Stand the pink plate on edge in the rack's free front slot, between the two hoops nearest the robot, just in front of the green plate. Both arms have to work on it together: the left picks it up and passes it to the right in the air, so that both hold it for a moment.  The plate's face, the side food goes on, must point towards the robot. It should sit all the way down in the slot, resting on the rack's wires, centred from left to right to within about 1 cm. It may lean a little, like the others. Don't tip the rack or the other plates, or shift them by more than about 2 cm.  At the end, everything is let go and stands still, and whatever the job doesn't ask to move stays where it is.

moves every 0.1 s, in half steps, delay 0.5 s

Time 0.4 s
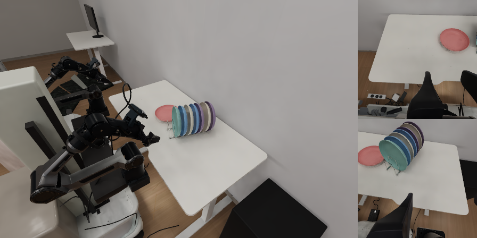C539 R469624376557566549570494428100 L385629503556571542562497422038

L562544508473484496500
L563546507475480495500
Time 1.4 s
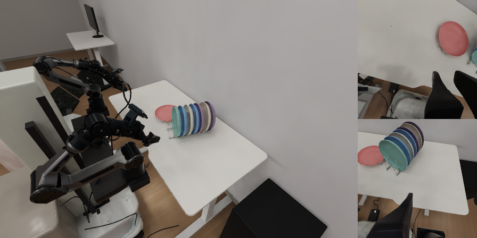C539 R469624376557566549570494428100 L407649506550584524577470444030

L573550499477476491500
L578550500477476491500
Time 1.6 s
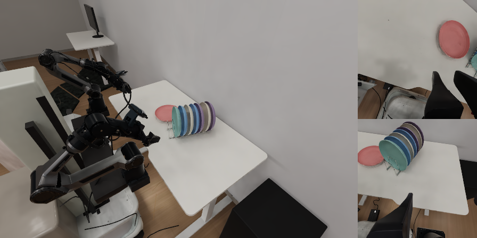C539 R469624376557566549570494428100 L413654506548585521582466453030

L578546500480478491500
L578548500480478491500
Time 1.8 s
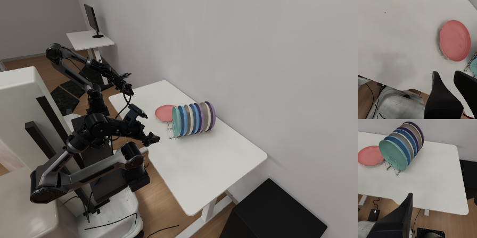C539 R469624376557566549570494428100 L417659506546587517584464459030

L576552499478476490500
L573552499478476490500
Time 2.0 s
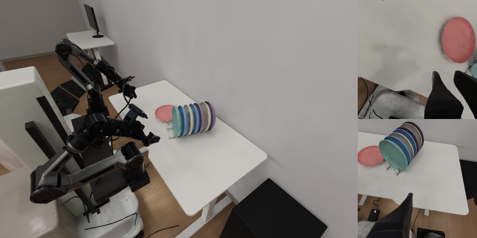C539 R469624376557566549570494428100 L421665505544589514587462469030

L554534498484484492500
L548528497488488492500
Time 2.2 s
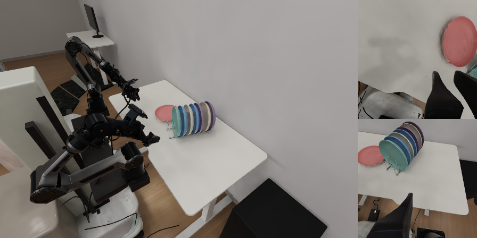C539 R469624376557566549570494428100 L427669505544589512588460476030

L541528497490490493500
L541528497492490494500
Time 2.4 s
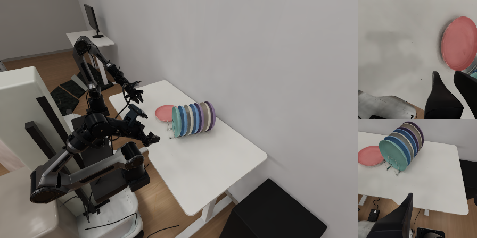C539 R469624376557566549570494428100 L432674505544589510589458485030

L537524499492490494500
L534520499492490494500
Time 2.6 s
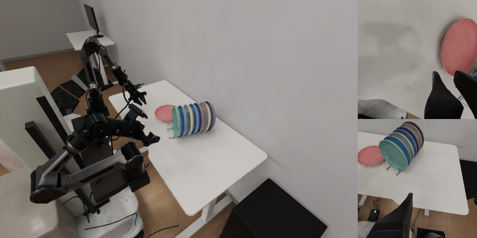C539 R469624376557566549570494428100 L436678505545589508589456493030

L528516498492492494500
L526514498493494495500
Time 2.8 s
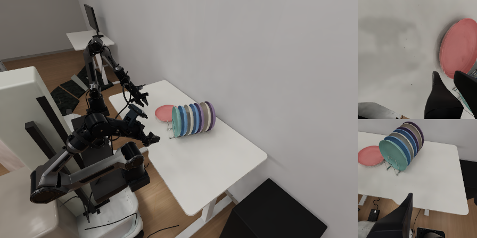C539 R469624376557566549570494428100 L439680505545589507589455496030

L523512499495496497500
L523512499496496495500
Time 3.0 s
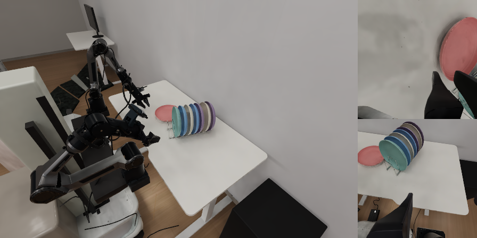C539 R469624376557566549570494428100 L441683504546589506589454499030

L523512499496496495500
L521508497
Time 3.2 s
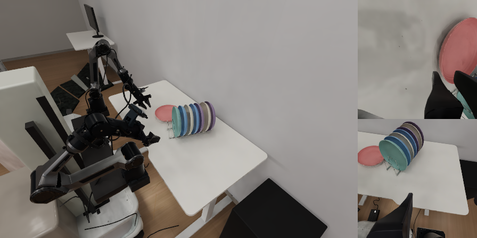C539 R469624376557566549570494428100 L443684504546589506589454504030

L518504498
L514502497
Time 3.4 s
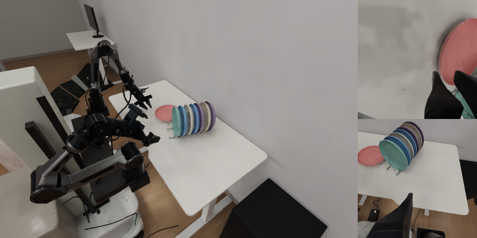C539 R469624376557566549570494428100 L444685504546589505588454506030

L511500498
L511500498
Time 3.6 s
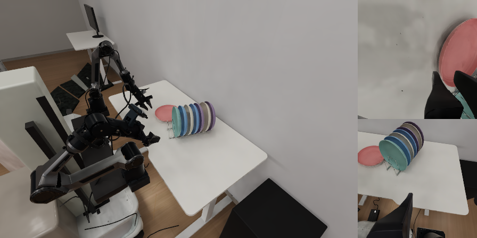C539 R469624376557566549570494428100 L444686504546588505588453507030

L511500498
L508500498
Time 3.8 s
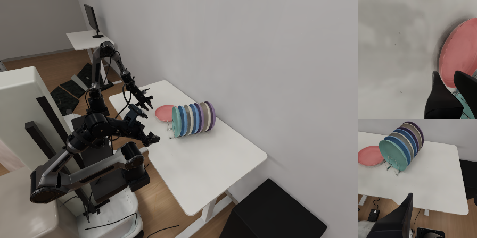C539 R469624376557566549570494428100 L445687504547588505588453507030

L504500501
hold
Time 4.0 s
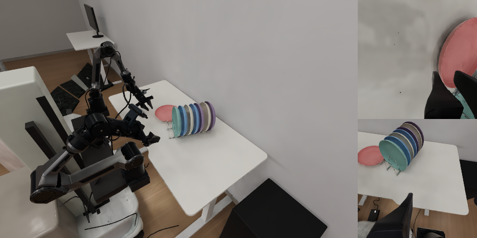C539 R469624376557566549570494428100 L446687504547588504588453507030

hold
hold
L510508500
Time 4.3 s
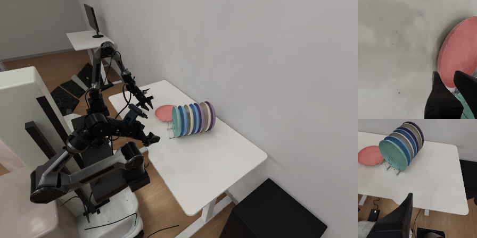C539 R469624376557566549570494428100 L446687504547588504588452507030

L518516498498500499500
L530528499
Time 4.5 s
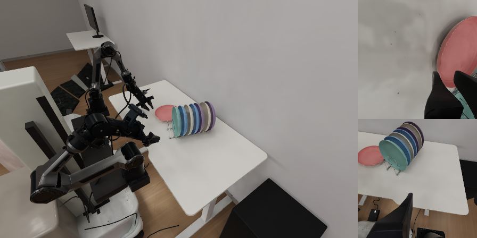C539 R469624376557566549570494428100 L447687504548588504587452507030

L533532498501500496500
L531532497
L524528500
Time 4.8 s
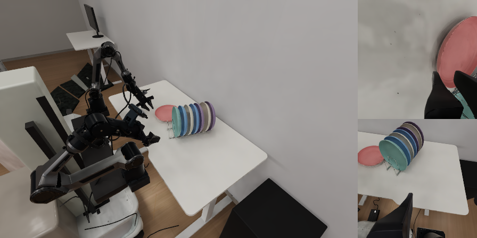C539 R469624376557566549570494428100 L447687504548588504587452508030

L521524502
L515520503
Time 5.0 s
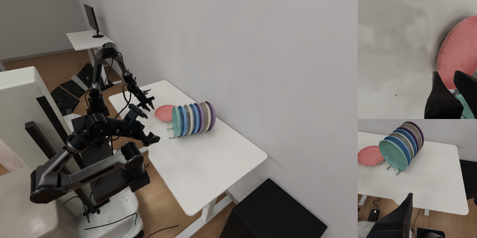C539 R469624376557566549570494428100 L449690504548588504587452508030

L512516501
L510514500
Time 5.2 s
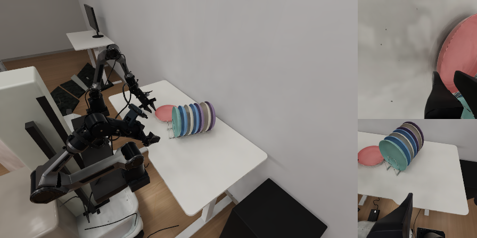C539 R469624376557566549570494428100 L451692504549587504587451509030

L507508500
L506510502
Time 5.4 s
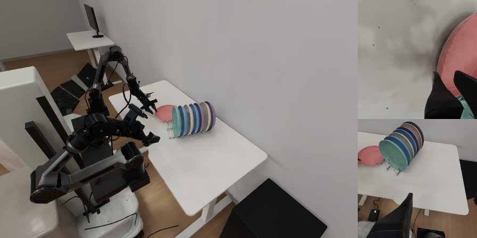C539 R469624376557566549570494428100 L454695504549587504586451509030

L507512500
L506510502
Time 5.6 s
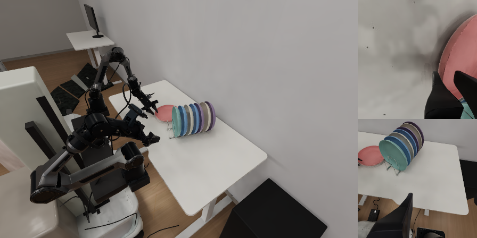C539 R469624376557566549570494428100 L455697504549587504586451509030

L504506501
hold
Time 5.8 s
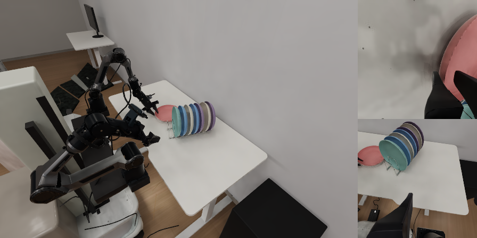C539 R469624376557566549570494428100 L455698504549587504586451509030

hold
hold
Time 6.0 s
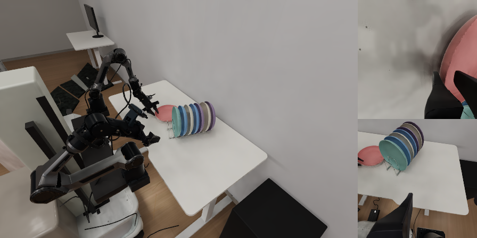C539 R469624376557566549570494428100 L456699504549587504586451509030

hold
R504496508501496503460 L500498500500500500471
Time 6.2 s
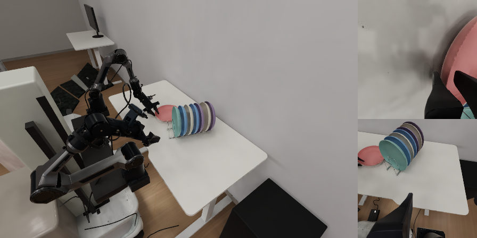C539 R469624376557566549570494428100 L456699504549587504586451509030

R509492516501492503460 L500498500500500500471
R518482537502484508460 L498500499500500500486
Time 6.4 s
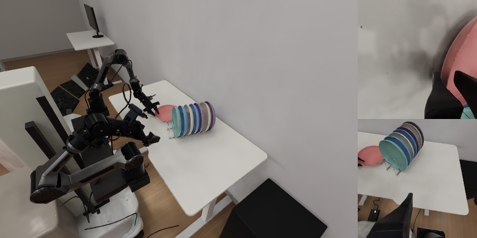C539 R469624376557566549570494428100 L456700504549587504586451509030

R528470555502478511470
R531462572501476513483 L497496501
R532460580500476510495 L496494502501502498500
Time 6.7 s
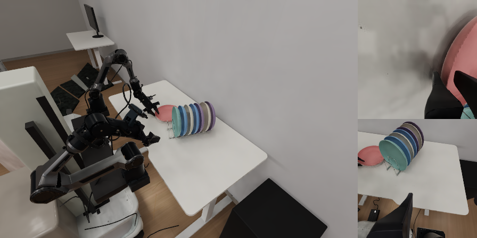C539 R469624376556566550570494429086 L456700504549587504587451508015

R529468568500480507500 L496494502
R524468572499480504500 L490480508502504494496
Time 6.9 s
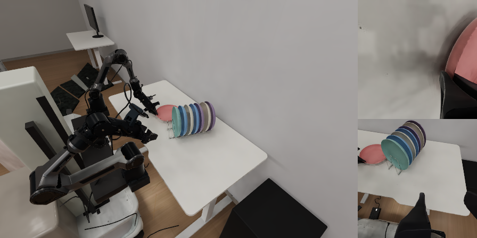C539 R469624378552568551573495432054 L456700504549587504586450508005

R520468577499482504500 L484464516505506489496
R519472568498486503500 L484460516505508489496
